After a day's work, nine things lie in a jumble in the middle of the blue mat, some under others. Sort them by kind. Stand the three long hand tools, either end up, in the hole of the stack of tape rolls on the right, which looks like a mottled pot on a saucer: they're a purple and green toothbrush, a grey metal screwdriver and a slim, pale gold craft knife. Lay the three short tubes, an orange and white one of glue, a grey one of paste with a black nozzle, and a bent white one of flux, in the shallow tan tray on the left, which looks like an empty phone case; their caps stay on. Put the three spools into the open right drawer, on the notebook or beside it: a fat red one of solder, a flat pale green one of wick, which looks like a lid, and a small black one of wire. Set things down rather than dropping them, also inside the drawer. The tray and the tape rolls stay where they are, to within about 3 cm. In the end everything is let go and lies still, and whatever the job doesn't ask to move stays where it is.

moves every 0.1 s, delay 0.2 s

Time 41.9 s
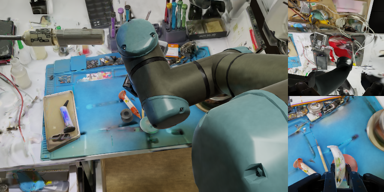C554 R499703392509596525594500465021 L357611327495588548401500488087

R500502499499500500480
R499493497500500500480
R499484495
R490468488502497500490
R482460483504494499490
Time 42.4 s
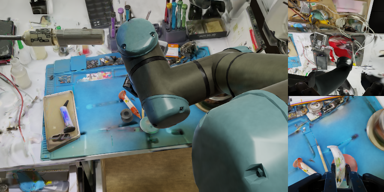C554 R499702391509597524594500465020 L357611327495588548401500488087

R473455478507492499490
R472457477507492499490
R482472485505495499490
R493488493502497499490
hold
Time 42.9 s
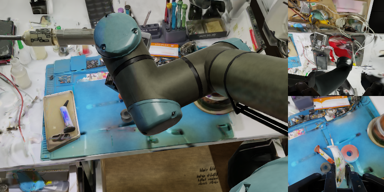C554 R490684383507594532596501474020 L357611327495588548401500488087

hold
R485503501
R447514501499500501490
R402530496
R373544484
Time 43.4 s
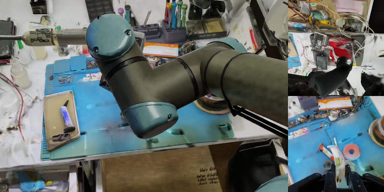C554 R485684382507594533597501475020 L357611327495588548401500488087

R376548473
R411537474
R458519485
R490505496
hold
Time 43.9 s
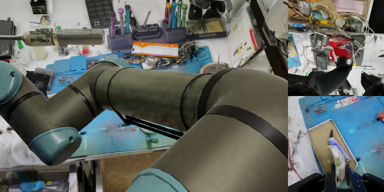C554 R439700373507594532597502475020 L357611327495588548401500488087

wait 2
R500504501
R499507501
R499510501
R499510500
R500509500
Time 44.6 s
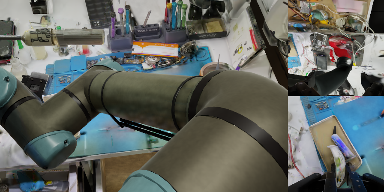C554 R438703373507594532597501475020 L357611327495588548401500488087

R500509499
R500506499
R500505499
R500503499501500500514
R500503499501500500508
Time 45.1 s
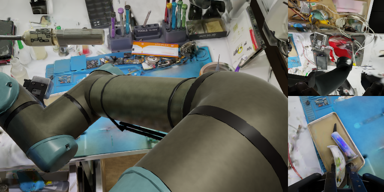C554 R437706373507594532597501475020 L357611327495588548401500488087

R500501499500500500508
hold
R502485497499501500500
R504467495499503501500
R521459494497508503517
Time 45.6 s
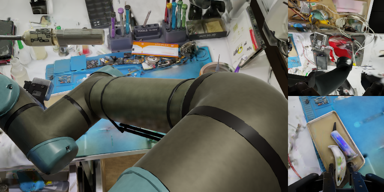C554 R438706373507594532597501475028 L357611327495588548401500488087

R536464494495513505517
R547469495493515506517
R546469494493515506505
R547469494493515506500
R547469494493516506500
